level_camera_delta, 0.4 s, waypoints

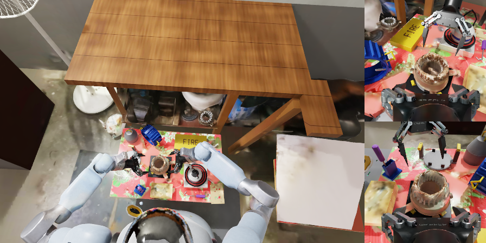R -56 1277 348, -64 77 -2, -1 1 100, 103. L -179 1258 341, 64 74 19, 33 -4 -94, 103. Camera 1362, 2 89 45, 100 -2 0

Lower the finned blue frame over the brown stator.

R552434432500502489449 L482491535476440472449
